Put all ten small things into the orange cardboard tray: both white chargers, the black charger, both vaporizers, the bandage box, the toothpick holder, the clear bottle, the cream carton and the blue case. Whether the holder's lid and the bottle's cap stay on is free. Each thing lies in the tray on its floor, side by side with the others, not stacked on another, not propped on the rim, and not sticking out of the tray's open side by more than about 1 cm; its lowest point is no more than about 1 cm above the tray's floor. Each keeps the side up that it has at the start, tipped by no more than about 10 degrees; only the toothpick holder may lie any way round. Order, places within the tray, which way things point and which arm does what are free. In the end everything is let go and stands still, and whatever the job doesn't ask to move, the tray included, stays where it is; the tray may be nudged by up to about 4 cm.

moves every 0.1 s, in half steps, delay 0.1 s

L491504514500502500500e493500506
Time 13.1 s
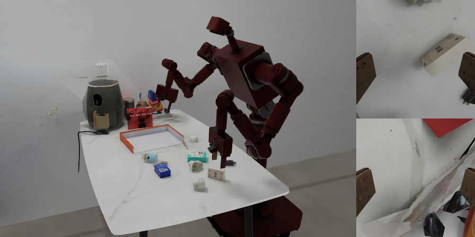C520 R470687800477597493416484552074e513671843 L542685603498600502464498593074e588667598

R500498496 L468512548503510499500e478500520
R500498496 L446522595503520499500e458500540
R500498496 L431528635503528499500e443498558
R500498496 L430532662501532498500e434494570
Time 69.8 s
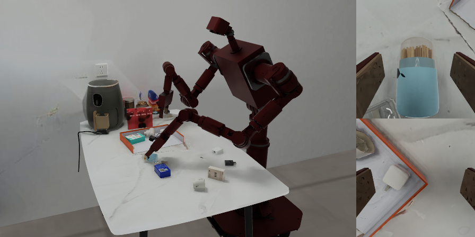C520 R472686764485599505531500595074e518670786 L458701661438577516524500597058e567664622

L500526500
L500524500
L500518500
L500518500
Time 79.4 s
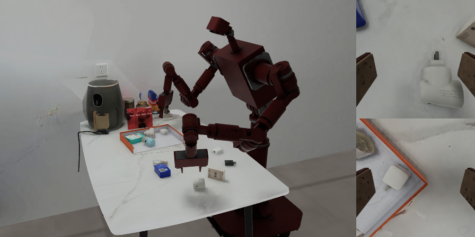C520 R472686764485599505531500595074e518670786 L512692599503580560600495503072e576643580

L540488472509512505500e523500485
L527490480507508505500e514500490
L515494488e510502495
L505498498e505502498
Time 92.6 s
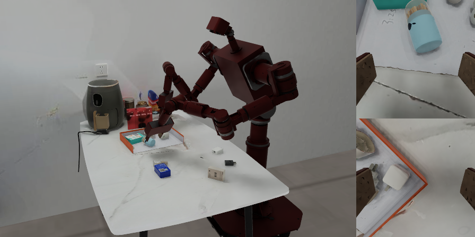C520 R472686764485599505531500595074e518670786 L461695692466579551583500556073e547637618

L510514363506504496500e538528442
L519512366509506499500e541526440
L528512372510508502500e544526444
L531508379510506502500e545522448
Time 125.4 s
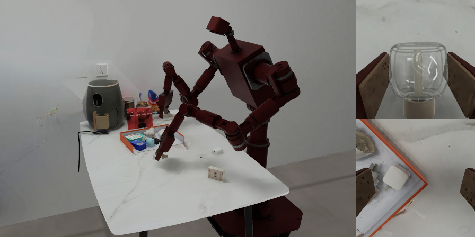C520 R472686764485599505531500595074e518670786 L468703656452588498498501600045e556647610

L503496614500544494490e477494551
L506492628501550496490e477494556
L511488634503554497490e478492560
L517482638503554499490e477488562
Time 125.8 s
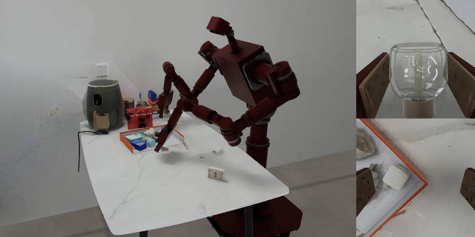C520 R472686764485599505531500595074e518670786 L469702680458590514533501594045e551646621

L521480635504552501490e479486563
L525478630503552503490e484486562
L526478620503546503490e487488559
L525478605505540504490e490488552
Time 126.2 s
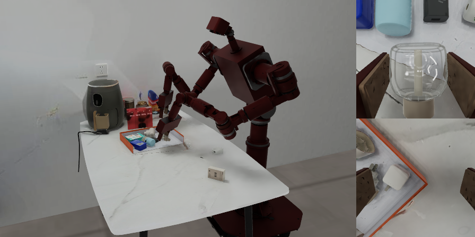C520 R472686764485599505531500595074e518670786 L474698708466589531567500575045e547644633

L524480586505534504490e494490540
L519484564503526503490e495492530
L511490538501514503490e498494518
L505496515e500498506
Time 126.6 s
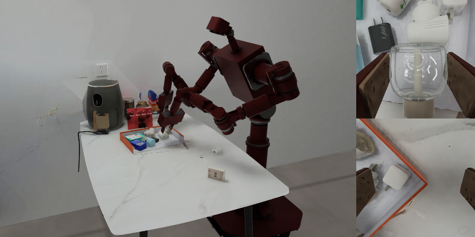C520 R472686764485599505531500595074e518670786 L478694724472587540582500557045e546641641

hold
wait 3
L500510500
L500524500
L500530500
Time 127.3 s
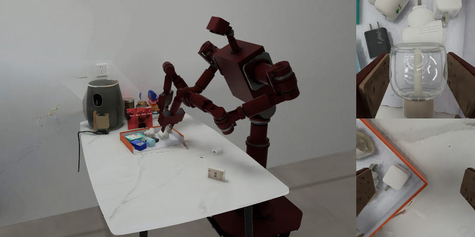C520 R472686764485599505531500595074e518670786 L478696725472587541582500557045e546641642

L500528500e497496490
L500518500503500499490e492488486
L499518497
L500524500
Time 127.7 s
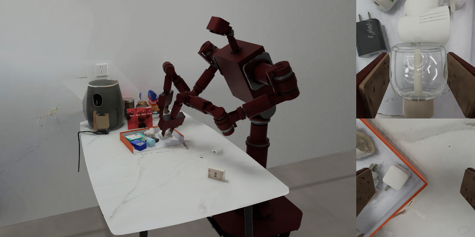C520 R472686764485599505531500595074e518670786 L478700725472587541582500557045e546642641

L500530500
L500528500
L500520500e495492492
L502512501e491486490
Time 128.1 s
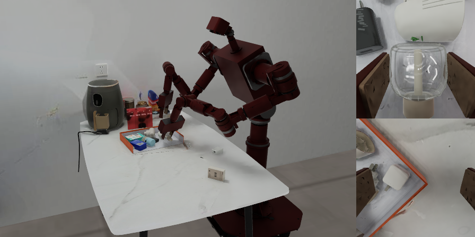C520 R472686764485599505531500595074e518670786 L478706725472586542582499557045e547643641

L497510497
L500508500
L500508500
L500504500500500500514
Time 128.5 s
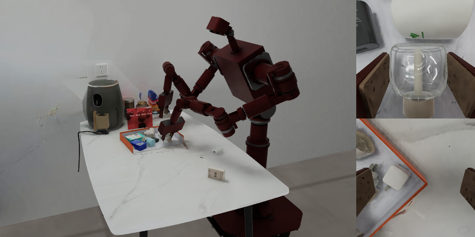C520 R472686764485599505531500595074e518670786 L478708725472586542582499557045e546642641

L500500500500500500514e496492494
L500500500500500500505e496492494
hold
hold
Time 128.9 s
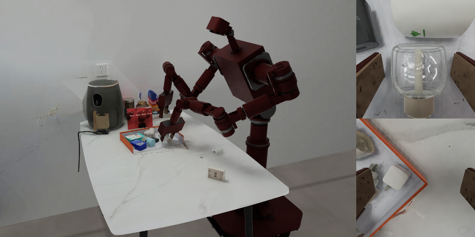C520 R472686764485599505531500595074e518670786 L478708725472587541582499557058e546641641

hold
L500488500
L500476500
L500472500
L499472497
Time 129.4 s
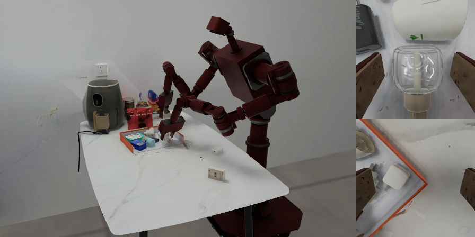C520 R472686764485599505531500595074e518670786 L478706725472587541582500557058e545640640

L499478497e488476487
L500478500500500500483e485474488
L498474499500500500483
L498480499500500500495
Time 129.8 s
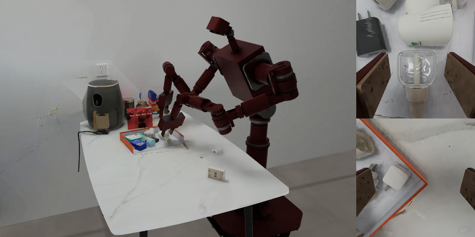C520 R472686764485599505531500595074e518670786 L478700725472587541582500557045e543636638

L501492498
hold
hold
hold
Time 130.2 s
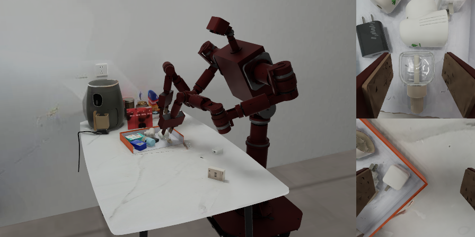C520 R472686764485599505531500595074e518670786 L478699725472587541582500557043e542635637

hold
L502498501e501502498
L510494502500504500500e504510495
L523488502503508499500e510520491
L532480501504510500500e516530487
L534472493504510500500e521538484
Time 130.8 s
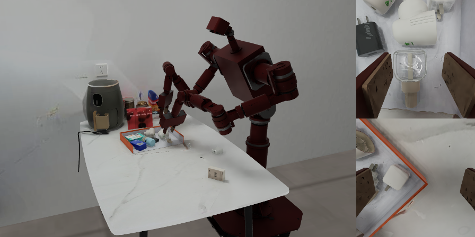C520 R472686764485599505531500595074e518670786 L482696725474586544584498554043e544638636

L535466485504510501500e527544484
L532460471505508504500e534552483
L528456453505506504500e541558481
L524456430504502506500e547560481
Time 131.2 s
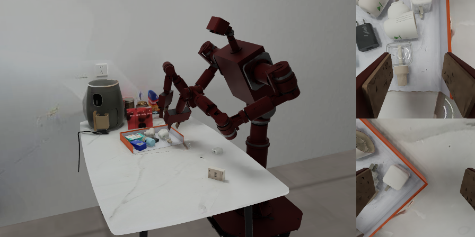C520 R472686764485599505531500595074e518670786 L489687719476584549588499547043e551649632

L519460407504498508500e554562481
L516470382500492506500e559564483
L519480360499484504500e564562487
L529492340497480503500e572562488
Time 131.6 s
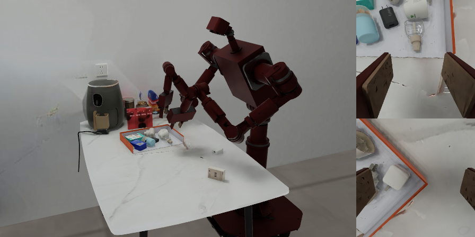C520 R472686764485599505531500595074e518670786 L492680699470582548587502550043e562660629

L541506323494476500500e576558490
L559520317493470495500e577554492
L578530318492468493500e580548495
L596538326491468488500e579542499
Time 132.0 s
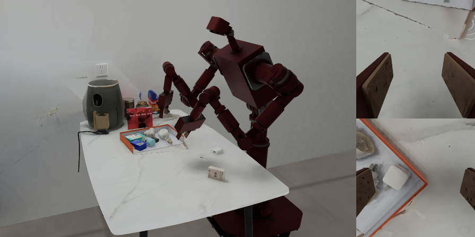C520 R472686764485599505531500595074e518670786 L502681662462584538576505565042e577672627

L611542338491466484500e575536500
L619542356491468484500e570530500
L619538380494472483500e565524503
L614532405494474483500e554518503
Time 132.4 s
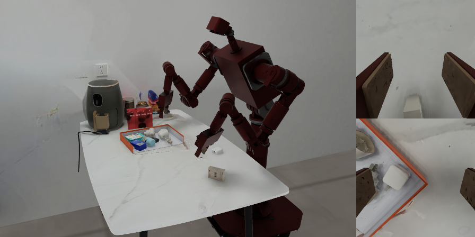C520 R472686764485599505531500595074e518670786 L525689629464590524560502580042e592679627

L596524429495478485500e544514503
L573516452498484489500e533508504
L542508473500492496500e518504502
L516504491e508502501
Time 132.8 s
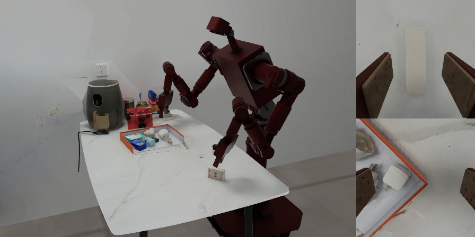C520 R472686764485599505531500595074e518670786 L543694616470594517549500587042e600682627

L505502498
hold
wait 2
L501512498
L501524498499498497500
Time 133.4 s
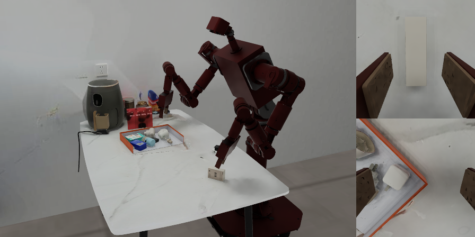C520 R472686764485599505531500595074e518670786 L544694615470594517548500588042e602682628

L503524499
L503524499
L503528499
L503528499
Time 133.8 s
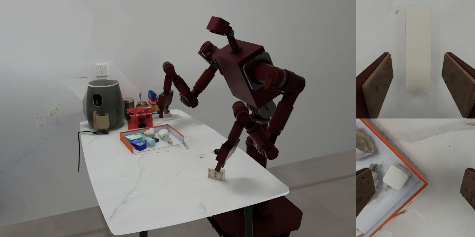C520 R472686764485599505531500595074e518670786 L544699615470594516547500588042e606683629

L502526501
L500524500
L501518498
L502516501
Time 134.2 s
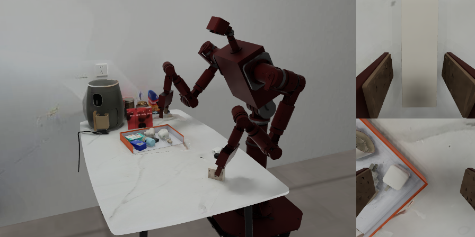C520 R472686764485599505531500595074e518670786 L544704615470594516547500588042e611683630

L502518501
L503512499
L500504500500500500471
L500500500500500500471
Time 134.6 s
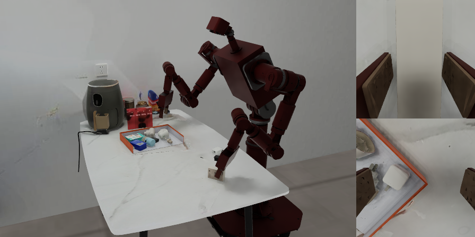C520 R472686764485599505531500595074e518670786 L544707615470594516547500588033e613684631

L500500500500500500491
L500500500500500500492
L500500500500500500492
L500500500500500500492
L500488500
L500476500
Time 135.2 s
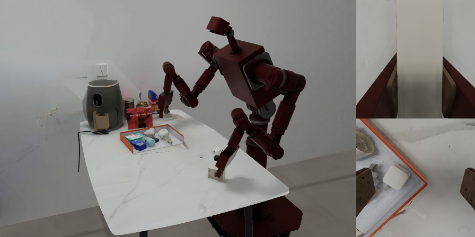C520 R472686764485599505531500595074e518670786 L544707615471594516548500588023e612684631

L498472499
L498472499
L498470499
L500482500
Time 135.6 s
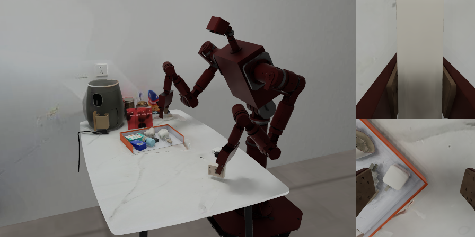C520 R472686764485599505531500595074e518670786 L544701614471594516547500588023e609683630

L500496500
hold
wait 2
L492498505502502501490e494500498
L468494524503508503490e483496500
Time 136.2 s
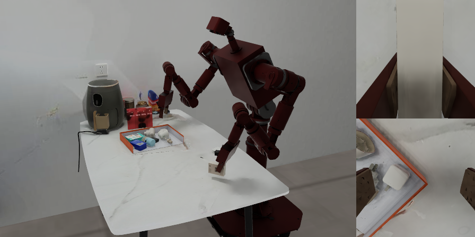C520 R472686764485599505531500595074e518670786 L544700615471594516548500588023e606683629

L436488551504514508490e468494501
L408482581507520511490e452490502
L392476609509526512490e437484503
L385468634510532512490e426478505
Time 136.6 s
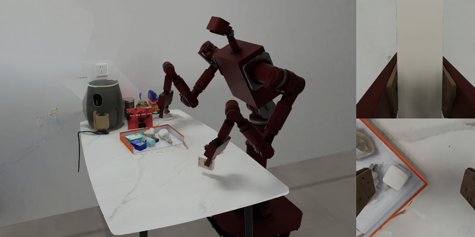C520 R472686764485599505531500595074e518670786 L529697628468592523558499582023e599681629

L388462655511534510490e417472506
L398462673509536510490e412464508
L415464686506536507490e410456512
L434470687504534501490e407448515
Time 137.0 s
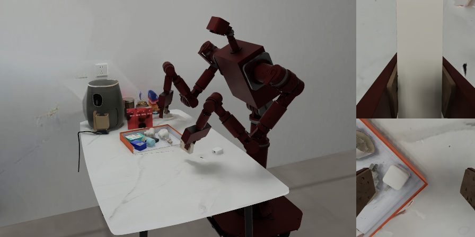C520 R472686764485599505531500595074e518670786 L507690662469587538576499565022e582675631

L453480679502530501490e410444518
L471492666499526497490e418440521
L483506645493520495490e421434524
L487516621489514494490e429432525
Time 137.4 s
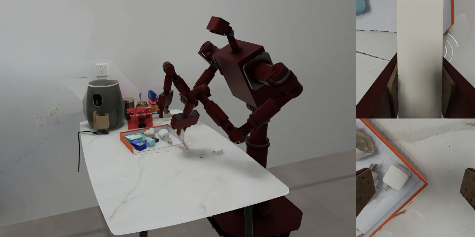C520 R472686764485599505531500595074e518670786 L498687699479587544588497548022e564663635

L490524597488510493490e437434526
L490528575487504495490e448438526
L487530553488500498490e459444523
L483528534489498500490e467452520
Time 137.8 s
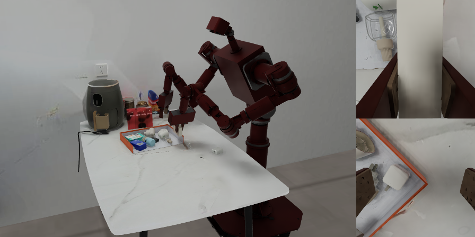C520 R472686764485599505531500595074e518670786 L496693718485592537590497543022e551650640

L482522519489496500490e474460518
L486516510492496499490e482470515
L492508505e491484507
L497502503e497494503
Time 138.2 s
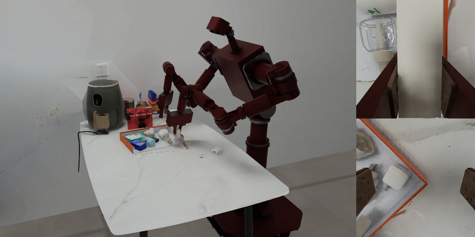C520 R472686764485599505531500595074e518670786 L493698722485594531589499545022e546642643

hold
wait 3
L500512500
L500524500
L502530501
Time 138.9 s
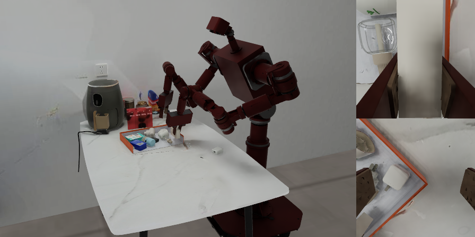C520 R472686764485599505531500595074e518670786 L493699723485594531589499546022e546642644

L502526501499500502490e498496489
L503518499e492488486
L499512497
L498510499
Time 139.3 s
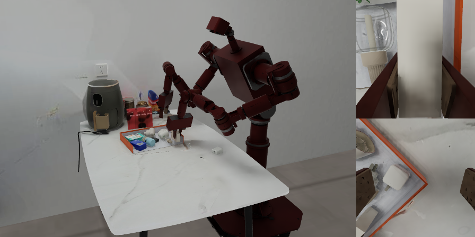C520 R472686764485599505531500595074e518670786 L493704723484594530589500546023e546642643

L500508500
L502504501500500500514
L500502500500500500511e494490493
Le494490493
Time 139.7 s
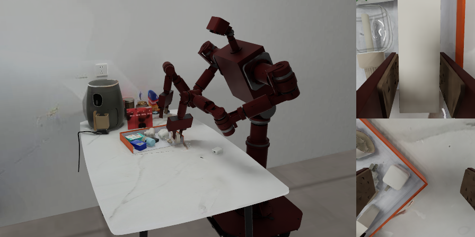C520 R472686764485599505531500595074e518670786 L493705723484594530589500546032e546642642

hold
hold
hold
L500488500
L500476500
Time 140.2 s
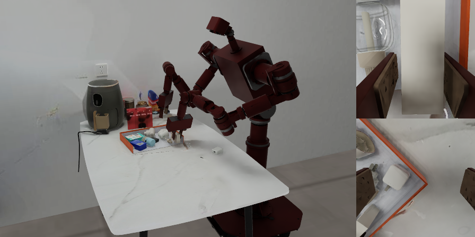C520 R472686764485599505531500595074e518670786 L493705722484594530589500546033e545641642

L500472500
L500470500
L500470500e483468487
L500472500e481464487
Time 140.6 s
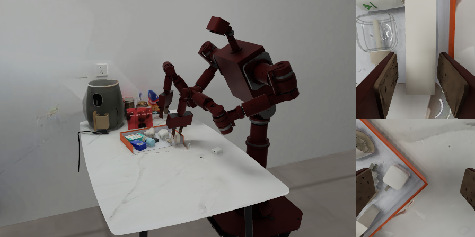C520 R472686764485599505531500595074e518670786 L493700722484594530589500546033e544638641

L496480499
L498480499500500500525
L500474500500500500525
L500472500500500500506
